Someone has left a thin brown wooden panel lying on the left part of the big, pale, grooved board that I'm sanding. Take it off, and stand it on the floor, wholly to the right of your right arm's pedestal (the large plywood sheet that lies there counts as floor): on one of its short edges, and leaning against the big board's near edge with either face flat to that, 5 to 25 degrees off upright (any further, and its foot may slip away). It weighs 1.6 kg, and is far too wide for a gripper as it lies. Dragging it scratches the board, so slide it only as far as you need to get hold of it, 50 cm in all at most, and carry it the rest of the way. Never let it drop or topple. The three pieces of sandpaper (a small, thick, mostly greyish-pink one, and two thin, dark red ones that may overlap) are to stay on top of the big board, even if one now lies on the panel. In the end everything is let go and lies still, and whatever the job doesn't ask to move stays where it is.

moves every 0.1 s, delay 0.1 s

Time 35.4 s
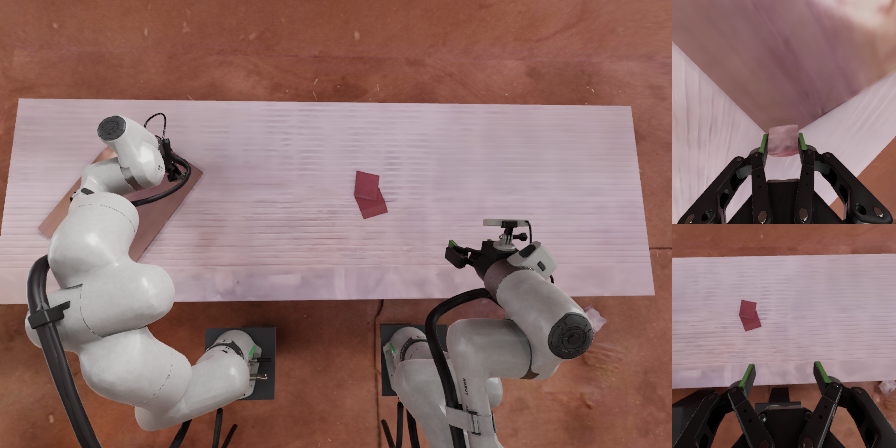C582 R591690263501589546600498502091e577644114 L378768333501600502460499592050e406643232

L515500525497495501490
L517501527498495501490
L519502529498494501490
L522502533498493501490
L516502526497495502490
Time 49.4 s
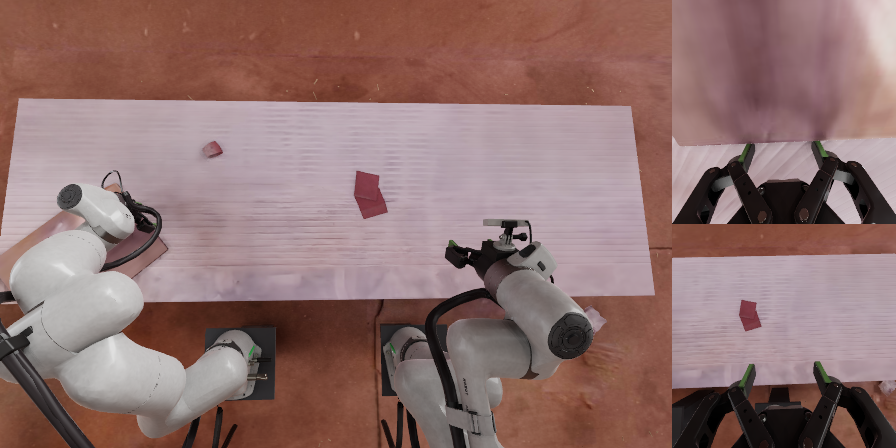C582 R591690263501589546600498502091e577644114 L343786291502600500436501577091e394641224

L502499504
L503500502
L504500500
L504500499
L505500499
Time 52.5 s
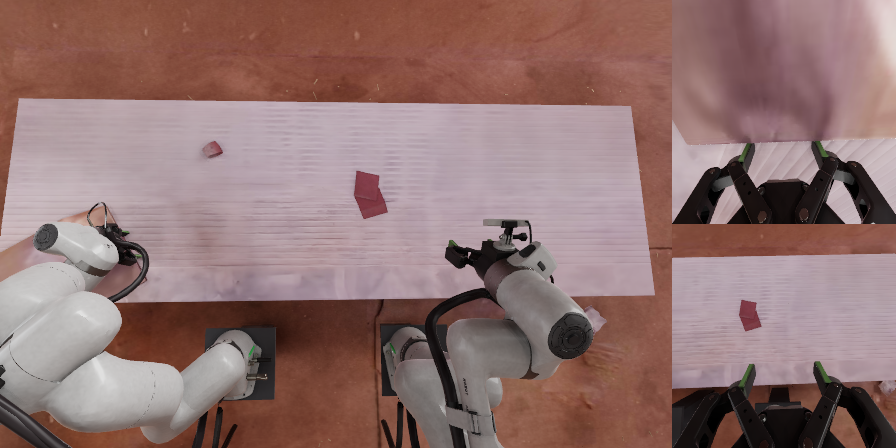C582 R591690263501589546600498502091e577644114 L332785264503600499448502585091e390635213

L491494474500506503500
L492494476501506503500
L493494479501505503500
L494494480501505503500
L495494482501505503500
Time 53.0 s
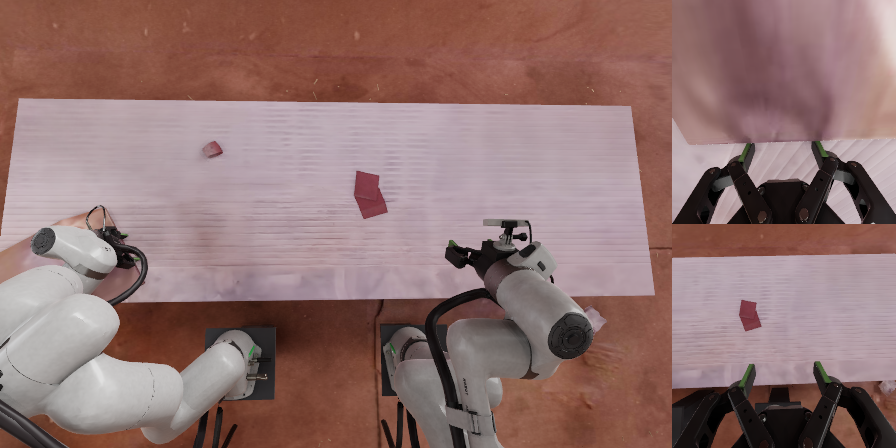C582 R591690263501589546600498502091e577644114 L331785262503600499449502586091e390635212

L495494482500505503500
L495494482500505503500
L495494482500505503500
L501484489502505504500
L507474497504505506500
L511455487511504509500
L514438476517504512500
L510442461521504513500
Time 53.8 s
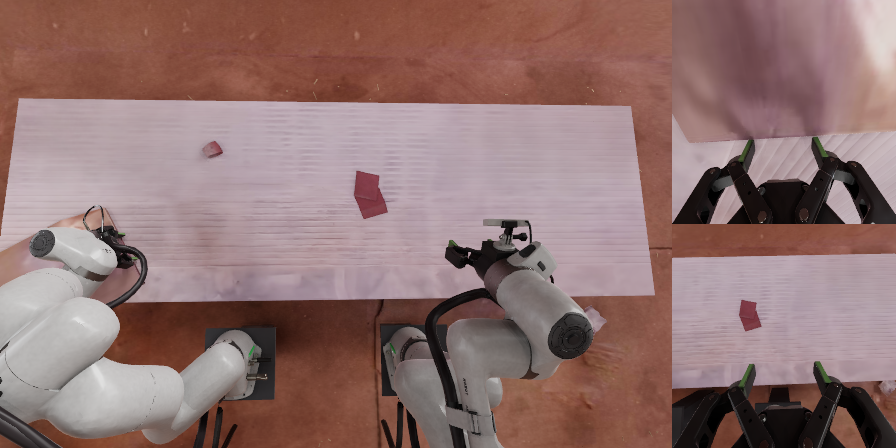C582 R591690263501589546600498502091e577644114 L330780263498600506449493586091e392631208

L507452452521504513500
L504469452514504511500
L503482460508504510500
L499488469506503509500
L497491475507504509500
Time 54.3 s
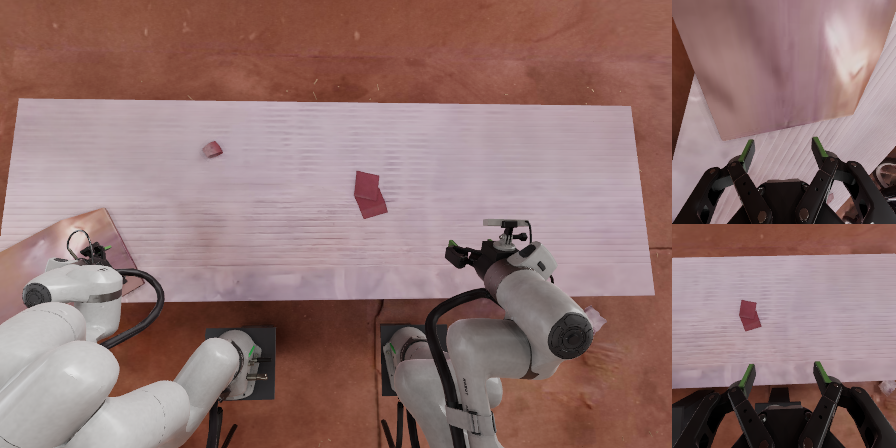C582 R591690263501589546600498502091e577644114 L330769252488595527450470581091e399623195

L493491472507504509500
L492491471507504509500
L488490473506503509500
L485489471508503510500
L487489476507503509500
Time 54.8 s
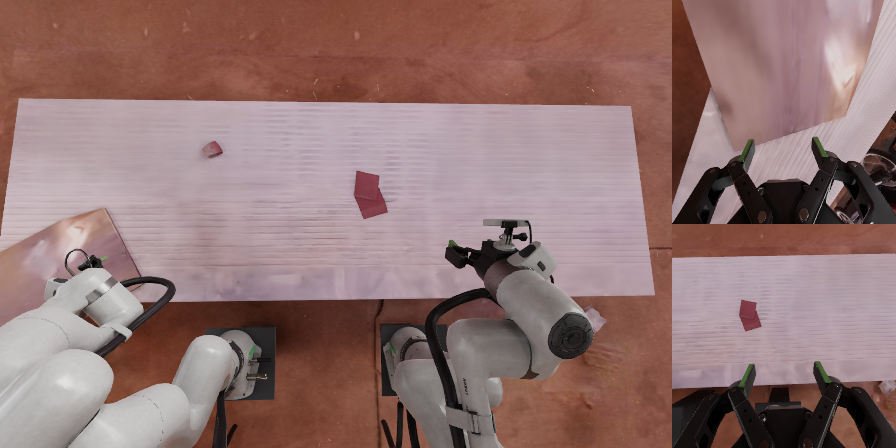C582 R591690263501589546600498502091e577644114 L327769244481591538453458577091e398623192

L484488470510503510500
L485488471509502509500
L482487463512502511495
L480487457514502512495
L485488459512502512495
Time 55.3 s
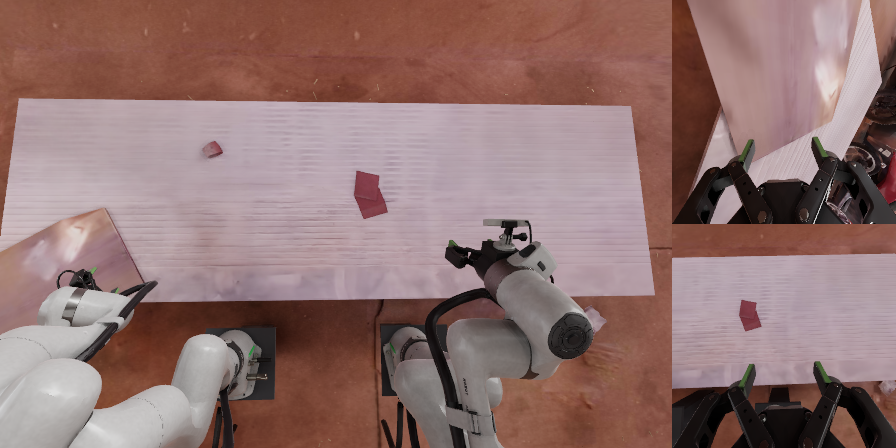C582 R591690263501589546600498502091e577644114 L319767236473581552458441569086e396623187

L487489454512501512500
L490490453513501512500
L496490460511502510500
L495492458512501510500
L495494457513502510500
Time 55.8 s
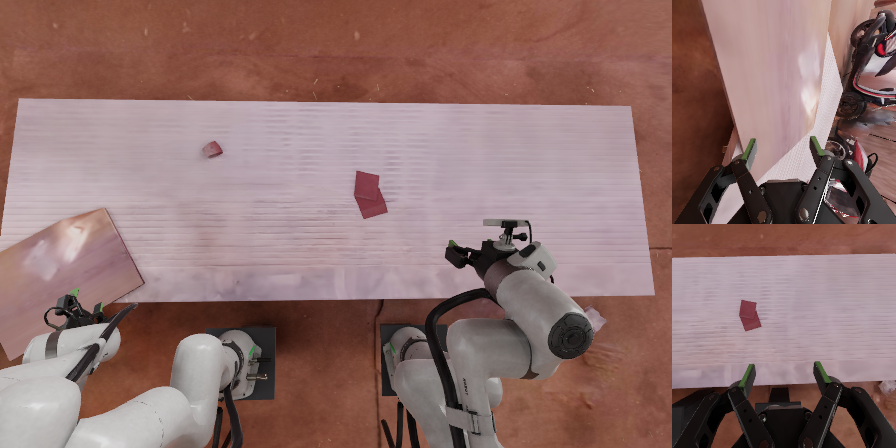C582 R591690263501589546600498502091e577644114 L309764222461565566466424555086e393623179

L498497463511503509500
L498502460512503509500
L497505460512504509500
L499507467510504507500
L494507464511504508495
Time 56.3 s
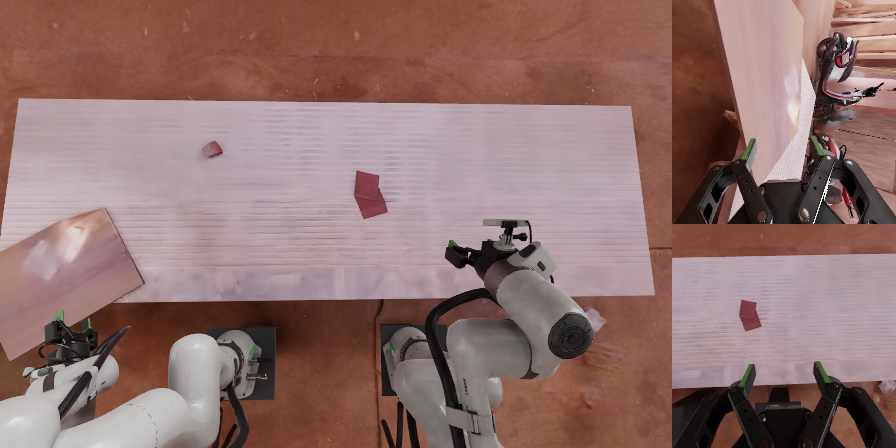C582 R591690263501589546600498502091e577644114 L303759207452545576476410537086e388626171

L491507464513505508495
L493507469511505507495
L494522472513504508500
L496535479515504510500
L501548491515505510500
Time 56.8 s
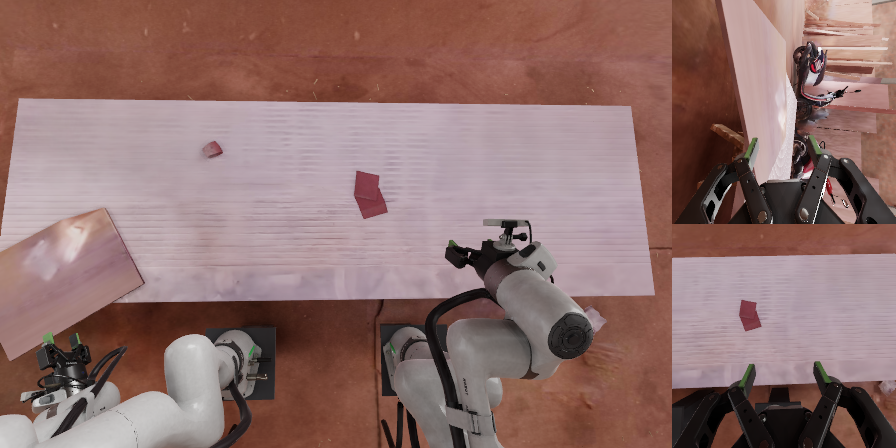C582 R591690263501589546600498502091e577644114 L296759195447523582487403520081e376636161

L505559499514505509500
L507564505513505508500
L508548508509505506500
L502535519507505505500
L497521528505505504500
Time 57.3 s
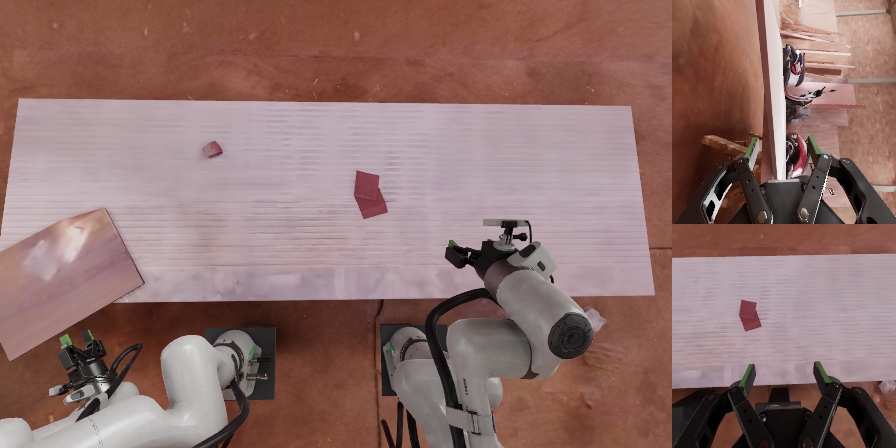C582 R591690263501589546600498502091e577644114 L295778194446505584496400504081e359656152

L493511533503504503500
L494507531502503503500
L495506526500501502470
L497506522499501501470
L499506519498500501471
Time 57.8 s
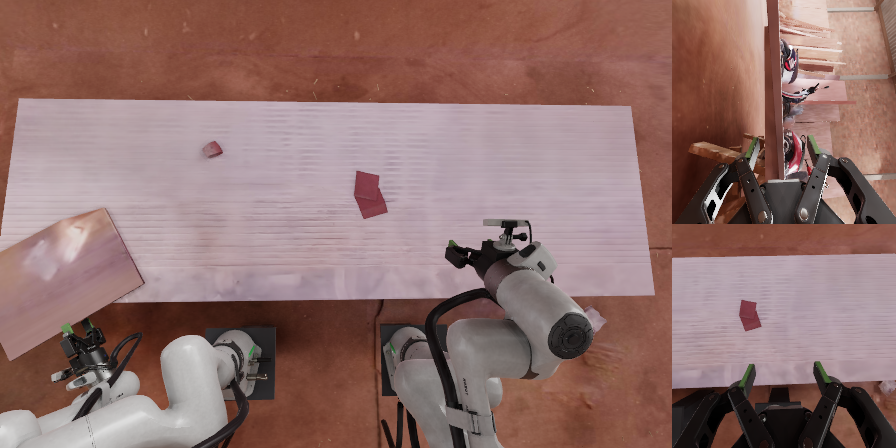C582 R591690263501589546600498502091e577644114 L290780203449499586499400498062e355664151

L501507517498500500488
L502507516
L503508515497500500500
L502508515497501500500
L502508515497501500500
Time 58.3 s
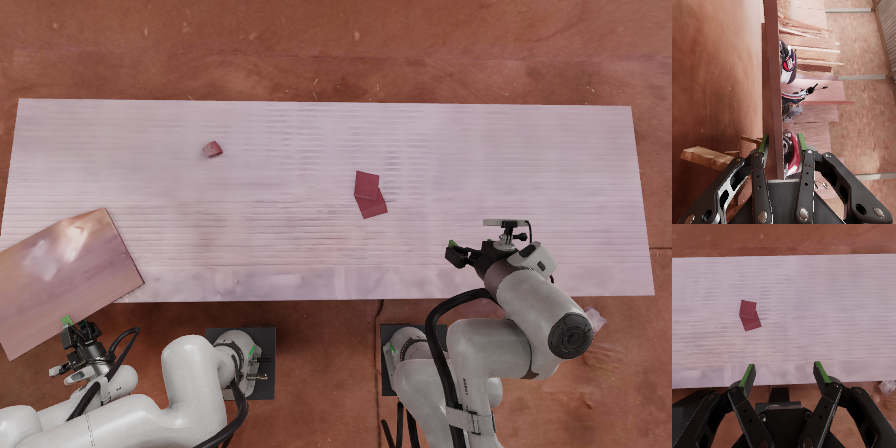C582 R591690263501589546600498502091e577644114 L288779207449498586500400498050e354665153

L503508513497501500500
L505508511497500499500
L506508508497500499500
L507507507497500499500
L507507506497500499500
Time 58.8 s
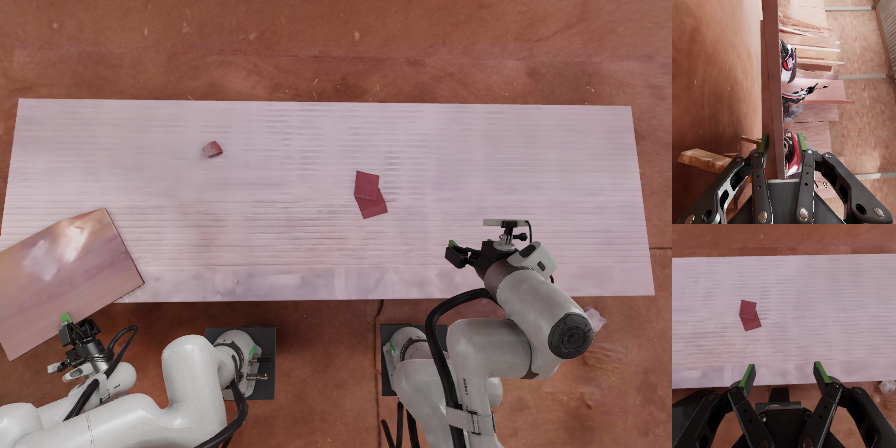C582 R591690263501589546600498502091e577644114 L287780209449498586500400498050e353666154

L507507506497500499500
L507507506497500499500
L507506506497500499500
L507505506
L507502505
L506501503
L506501502
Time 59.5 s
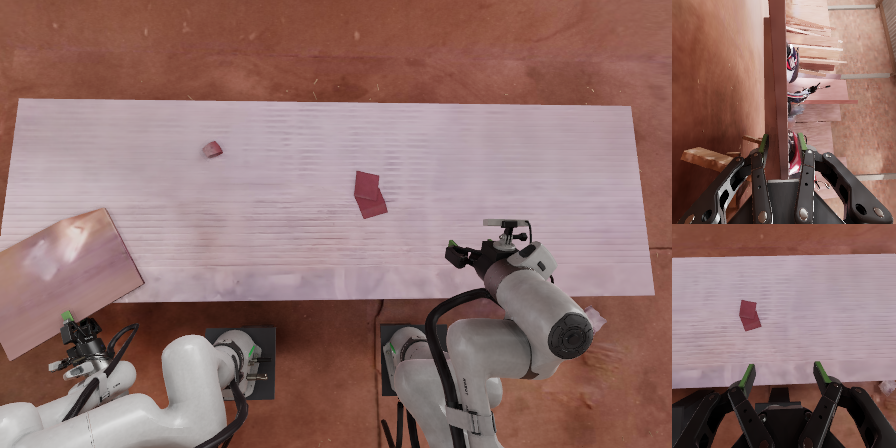C582 R591690263501589546600498502091e577644114 L287781210449500586499400500050e353666154

L506501502
L506501502
L506501502
L506500502
L505500502
L503498501
L502498500
L501498499
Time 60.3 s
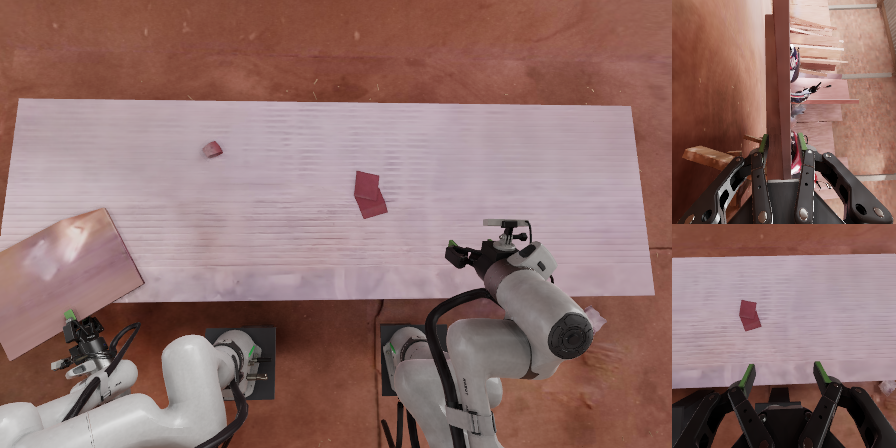C582 R591690263501589546600498502091e577644114 L288782210449500586499400500050e353666154

L501498499
L501497499
L501497499
L501497499
L501497499
L501497499
L498497498500500500486
L496496496500500500486
L496496496500500500460
L496496496500500500464
L496496497500500500466
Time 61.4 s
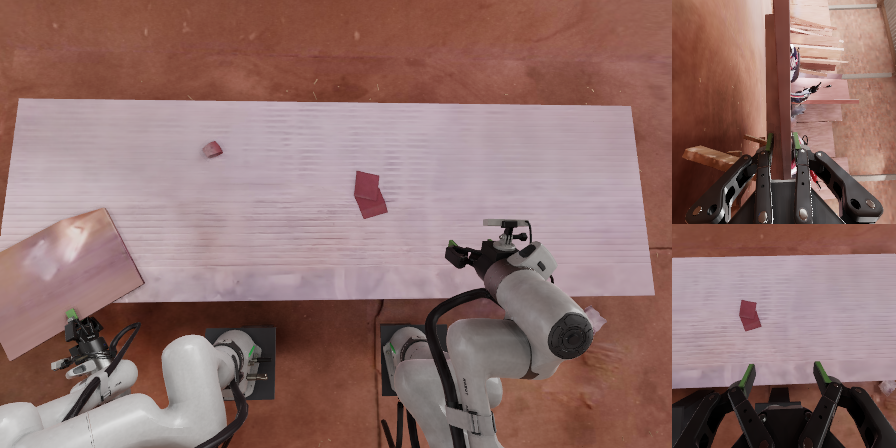C582 R591690263501589546600498502091e577644114 L288782210449500586500400500019e353665154

L496498496499500500482
L497501497499500499488
L497501497499500499488
L497501497499500499488
L497501497
L497501497
L497501497
L497501497
L496491497496500498490
L496480498493500496490
L495466500490500494490
L494451501488500492490
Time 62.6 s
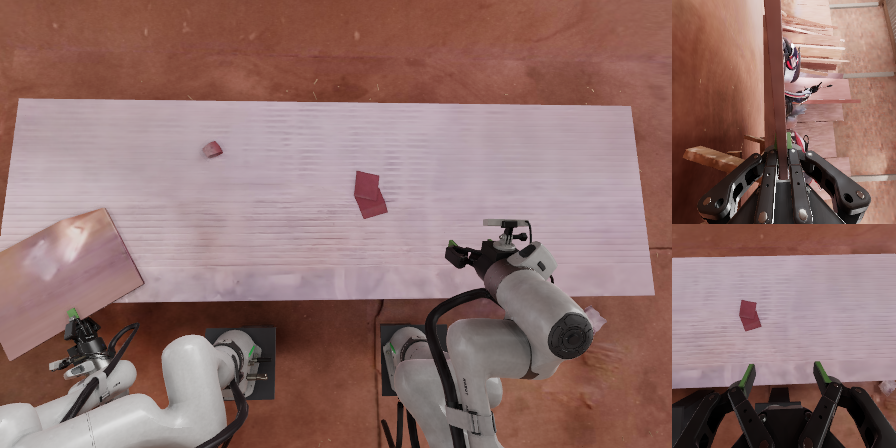C582 R591690263501589546600498502091e577644114 L288780210449504586498400504013e356660156

L494441502488500492490
L494436505486499491490
L494433508486499491490
L494432510486498491490
L495446508490498493490
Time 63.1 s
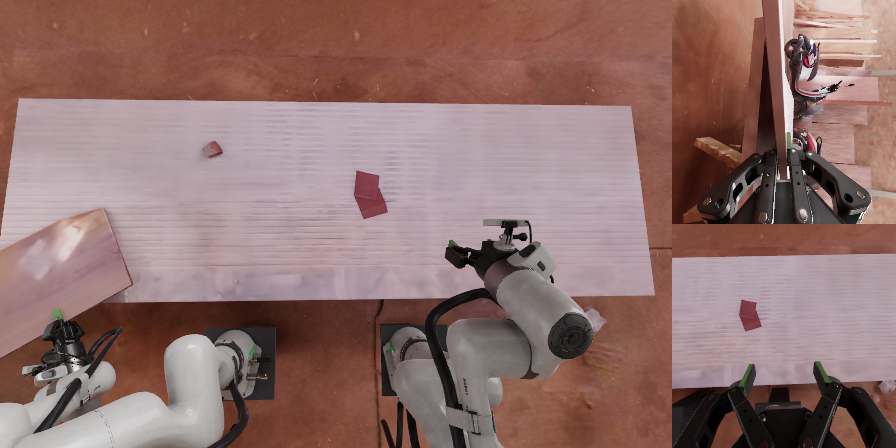C582 R591690263501589546600498502091e577644114 L286765212452525584488403522013e368642164

L494446510490498493490
L493447512490498493490
L491444513489499492490
L489441517487500492490
L487438520486500491490
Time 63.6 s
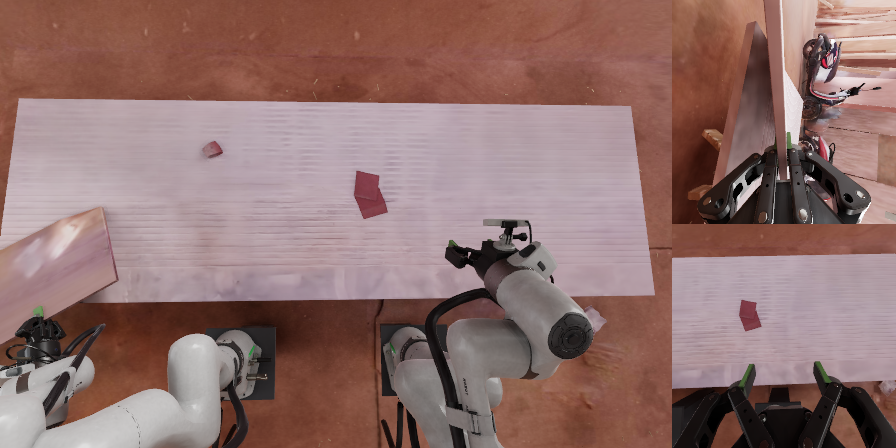C582 R591690263501589546600498502091e577644114 L284751216453543578479410537013e383629172

L486439522486500491490
L484440524486501491490
L482442526486501491490
L481444526486501491490
L479446528486501492490
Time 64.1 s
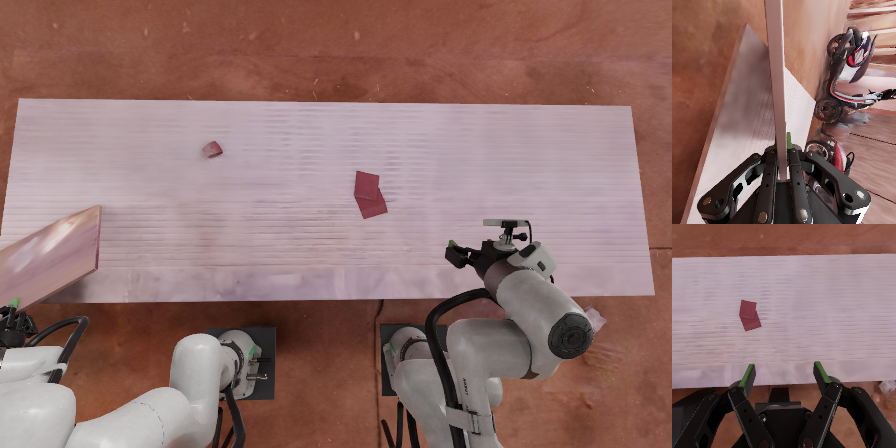C582 R591690263501589546600498502091e577644114 L280736224461563567468422554013e394622178

L478447530486500492490
L477449531486500493490
L476451533486500493490
L475453534486500493490
L473454535486500493490
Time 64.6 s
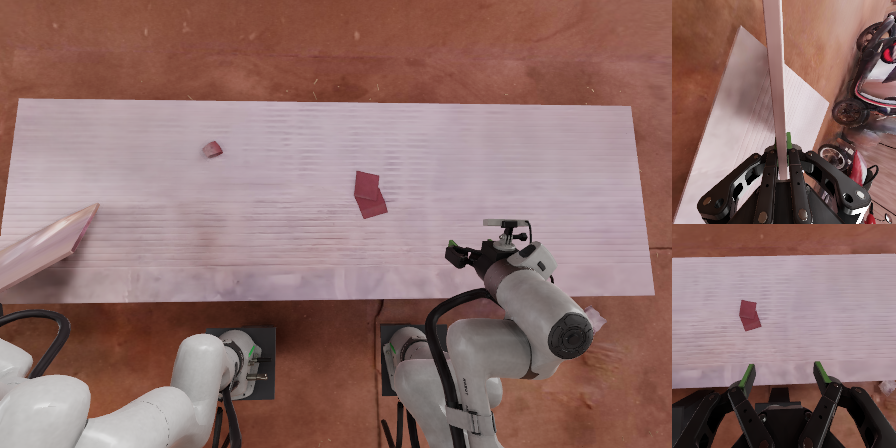C582 R591690263501589546600498502091e577644114 L275724235469579553459439568013e397622182

L470454536486500493490
L467455536486500492490
L463454536486500492490
L466462527490499495490
L467456522491499497490
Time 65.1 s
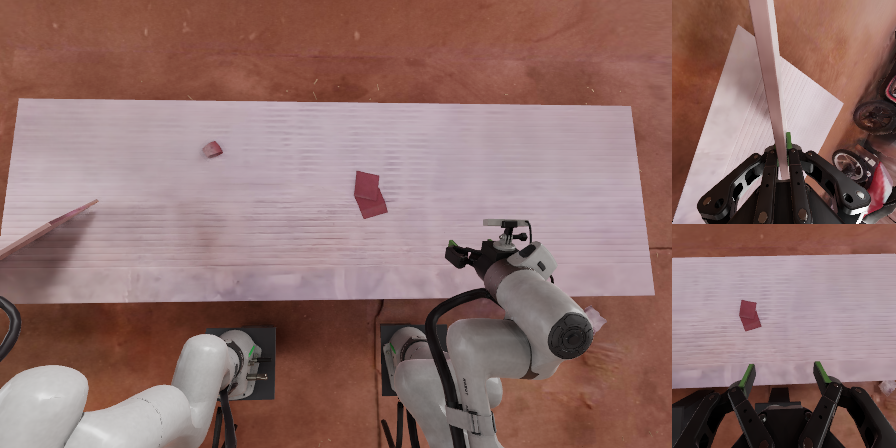C582 R591690263501589546600498502091e577644114 L270714247480590538454457578013e392624185

L468449518491498498490
L469439518490498498490
L471441514492497500490
L475433513493498501490
L480428511493498502490
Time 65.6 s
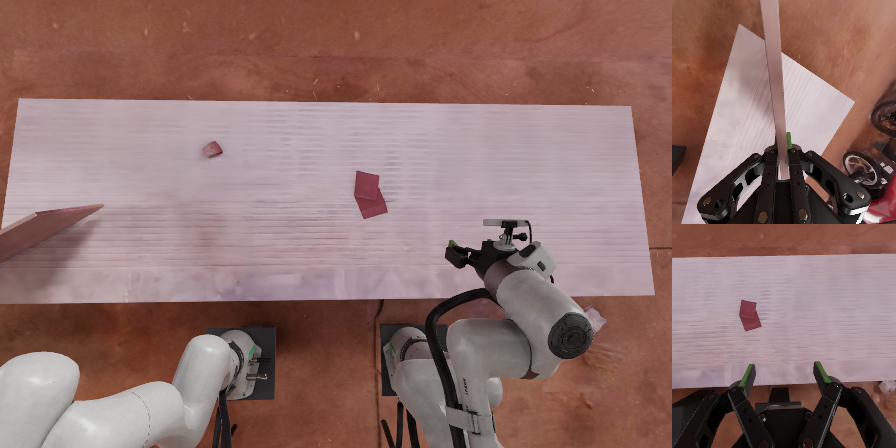C582 R591690263501589546600498502091e577644114 L268707253489595529454469583013e386628189

L486423509492498502490
L485433505494497503490
L495437505494497503490
L504442504493498503490
L514443503491499502490
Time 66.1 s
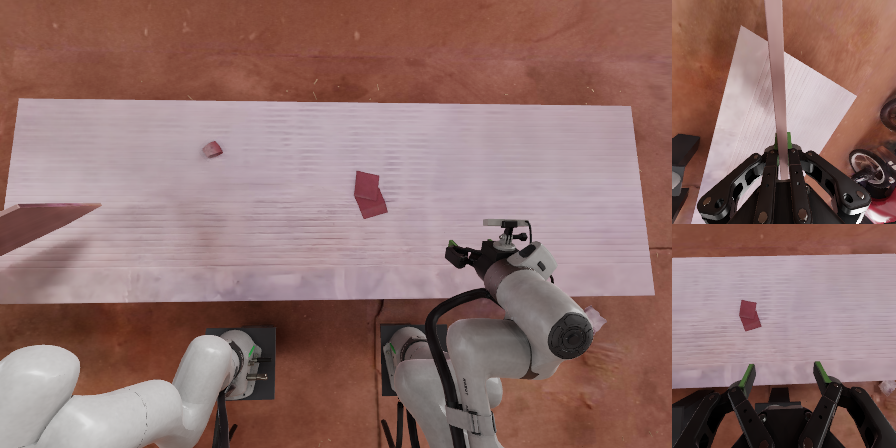C582 R591690263501589546600498502091e577644114 L271693257494597523455477586013e385629191

L510448502493498503490
L515445501493498503490
L518442500493498504490
L524438498491499504490
L518443496492498504490
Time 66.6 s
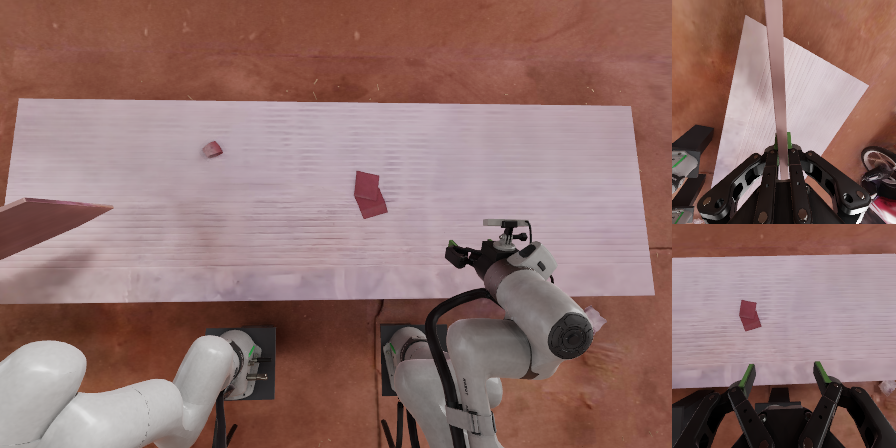C582 R591690263501589546600498502091e577644114 L282687261499599515459486590013e387628193

L521445497493499505490
L524448499494499505490
L529450500494499505490
L522454497495498505490
L526458498496498506490
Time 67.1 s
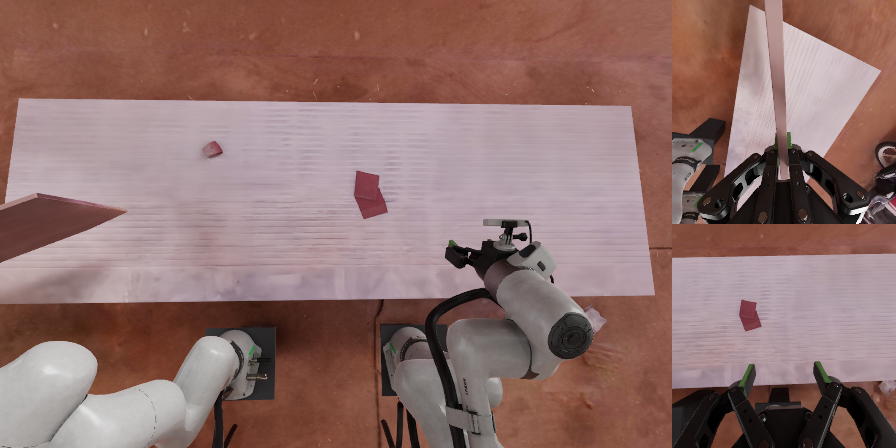C582 R591690263501589546600498502091e577644114 L294679265503600510464492593013e392626193

L529461497496499506490
L535464498496499507490
L528466495496499506490
R496500502498501502500 L531466495497499507490
R491501503495503505500 L533466495497499507490
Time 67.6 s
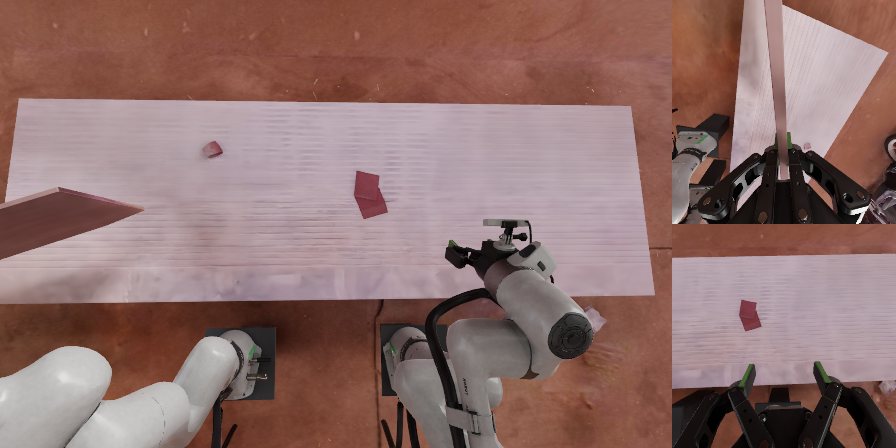C582 R591690263501589546600498502091e578644115 L307676270504600508469494595013e399623192

R486501505493504507500 L536466497497499507490
R486501505493504507500 L527467495498498507490
R482501509491505509500 L529466497498498507490
R479502510489506510500 L530466497498499507490
R475502512487507512500 L534465499499499507490
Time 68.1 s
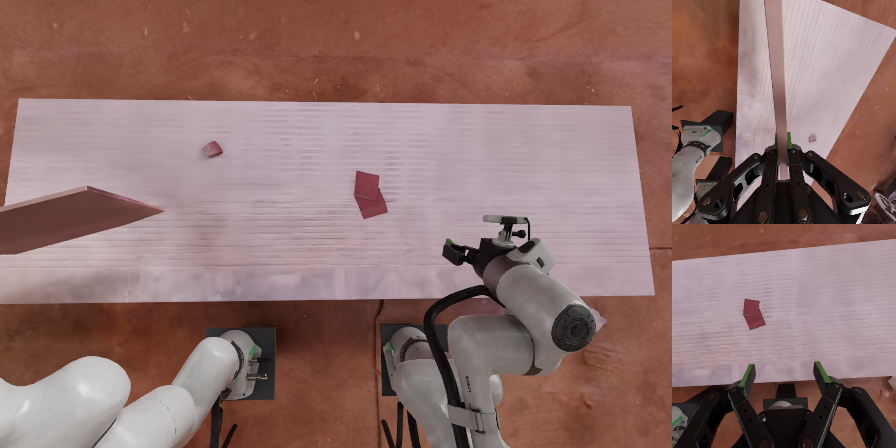C582 R588690263496591541600506497091e579640118 L321675273505600505473496596013e407620190

R480501511489506509500e508473531 L526466498499499507490
R479501512488506510500 L528466499499499507490
R477501512488506511500 L530465499499499507490
R475501511487507513500 L534465501499499506490
R480501510489506510500 L526466499500498506490
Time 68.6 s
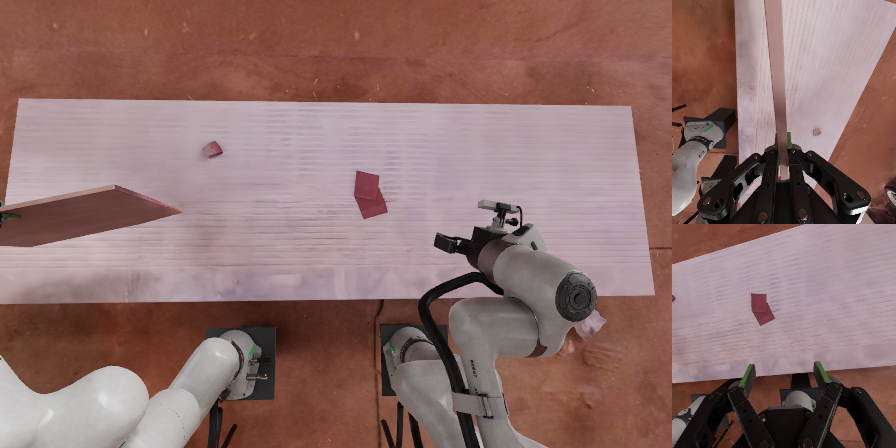C582 R581691266488595530598516489091e581633126 L335674277504600503479498598013e414618188

R480501510489506511500 L529465500500499506490
R479501510488506512500 L530465501501499506490
R476501510487507513500 L535464502501499505490
R481500510489506510500 L527465501501498505490
R480500511489506511500 L530464502501499505490
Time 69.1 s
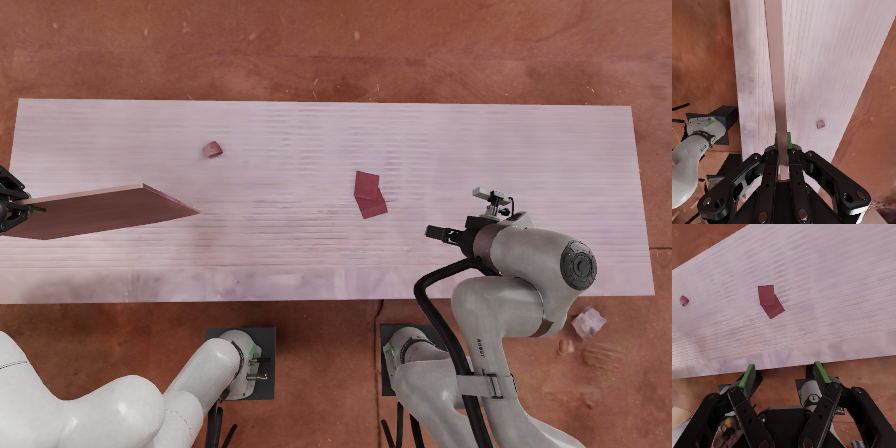C582 R574691268479596520595525480091e582628135 L349673281503600501484500599013e419617186

R479500511488507512500 L532464503502499505490
R476500511487507513500 L537464505502499504490
R481500509489506511500 L528465503502498504490
R481500510489506511500 L531464504502499504490
R479500510488506512500 L532464504502499503490
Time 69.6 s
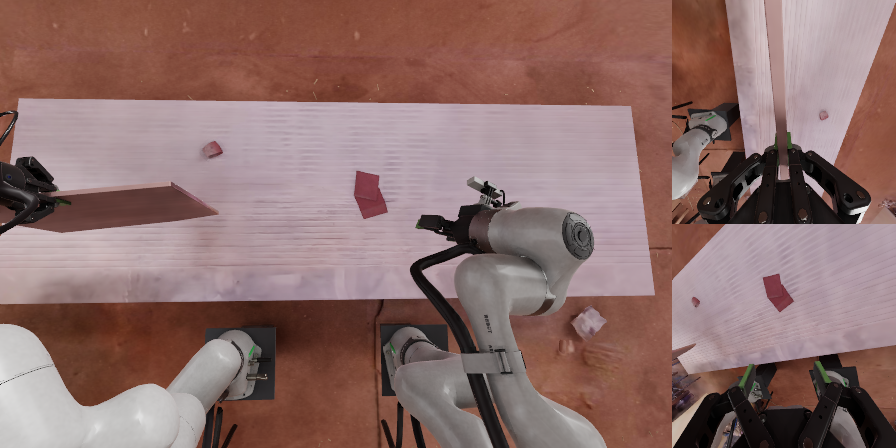C582 R568692270469595511590532470091e583623143 L363672284503600499490501599013e424617184

R476500511487507513500 L536464506502499503490
R481500510489506510500 L528465504503498503490
R481500511489506510500 L530464505503499503490
R479500511488507512500 L532464505503499504490
R476499510487507513500 L536464506503499504490
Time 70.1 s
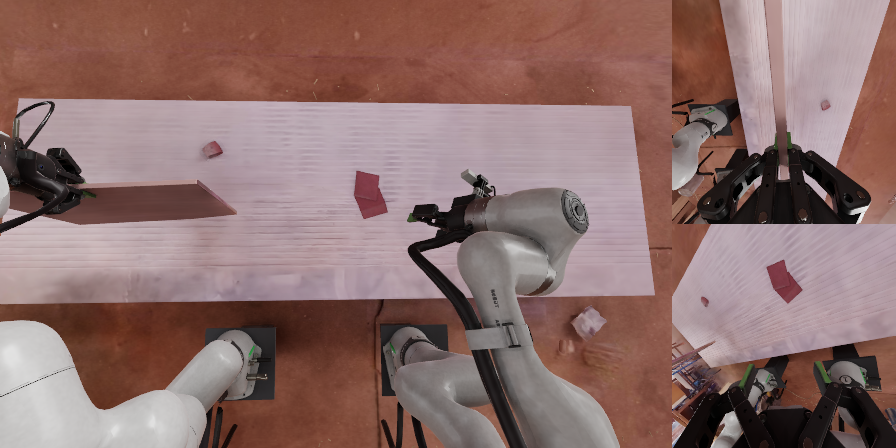C582 R561692273459591503583538460091e583620152 L376670288503600498495502600013e427617184

R481499509489506511500 L528464504503498503490
R481499510489506511500 L530464504503498503490
R479499511488506511500 L531464504503498503490
R476498511487507513500 L535464505503499503490
R481499510489506510500 L527464504503498503490
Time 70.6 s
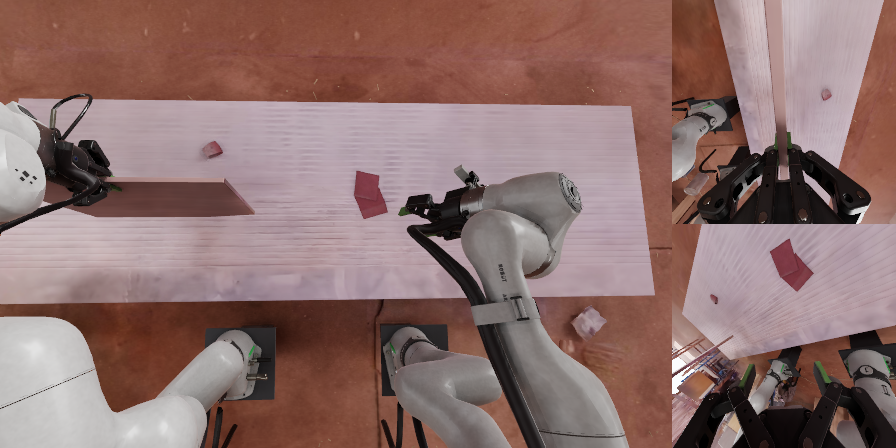C582 R554692275448585495575543449091e583618159 L391669292503600496500504600013e429617183

R481499511489506510500 L530464502504497503490
R480499511488506511500 L532464500504497503490
R477498511487507513500 L536464499504496503490
R482498509489506510500 L527465498504496502490
R481499510489506510500 L530466497504496502490
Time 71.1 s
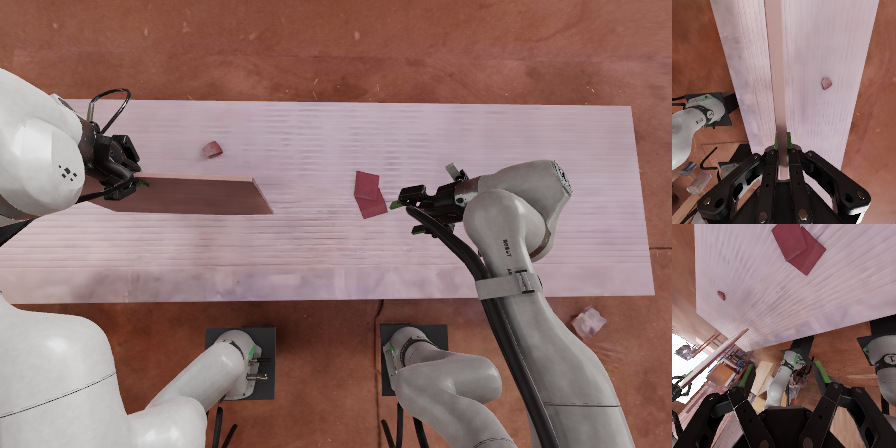C582 R547692277438578490566544439091e583617167 L406669294503600496502504600013e432617182

R479499511488506511500 L531467496504496502490
R476498511487507513500 L536468496504496503490
R482499510489506510500 L527468496504495503490
R482499511488506511500 L530468496504495503490
R479498512487507512500 L532467496505495503490
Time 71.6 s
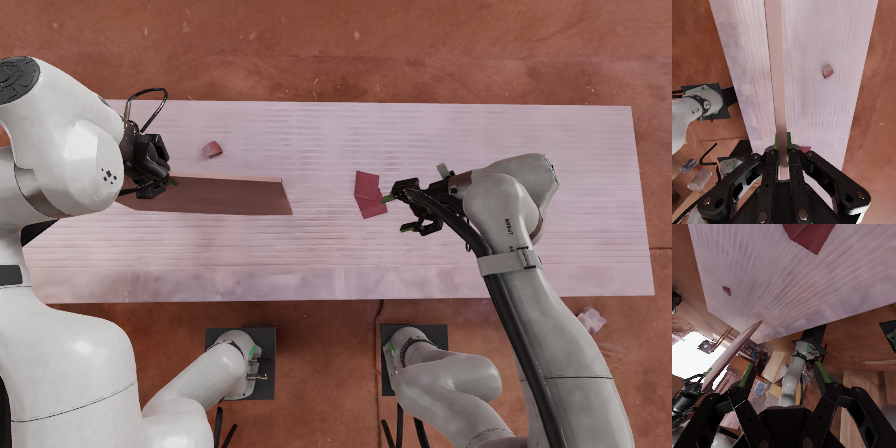C582 R541693279429569486556544430091e583616173 L420668294502600495504505600013e434617181

R477497512487507513500 L533467497505495502490
R473499514484509515500 L533467497505496502490
R469499516482510517500 L531467498505496502490
R466500518481511518500 L517467498505495502490
R466501519480511519500 L505467499505495502490
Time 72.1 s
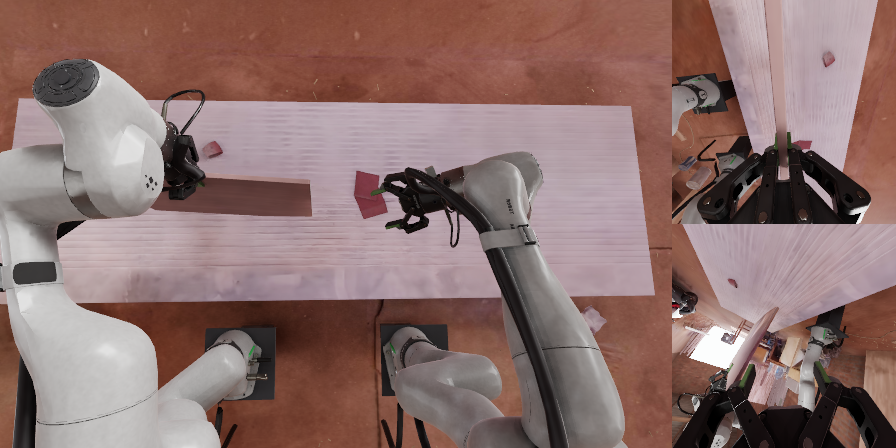C582 R531692283416552484540539417091e582617181 L435669294502600495505505600013e437617179

R466501519480511519500 L495467500505495502490
R466501518480511519500 L490466500505495502490
R466501518480511519500 L490466500505495502490
R466501516480511519500 L490466500505495502490
R466501515479511519500 L490466500505495502490
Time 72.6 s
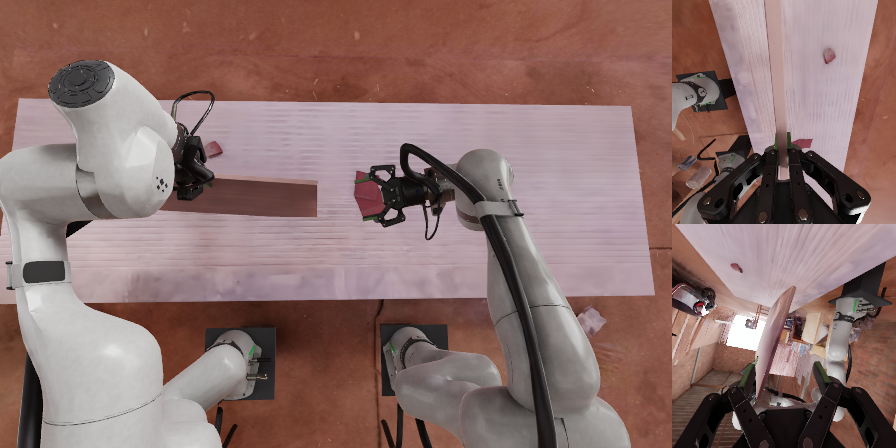C582 R518692289405529488520526405091e579618191 L436669294502600495505505600013e437617179

R466502514479511519500 L490466500505495502490
R463502514480511520500 L491468500505495502490
R458502514480511520500 L493473501504497502490
R454502510485508514493 L496482502502498501490
R453503505489505509493 L498490503
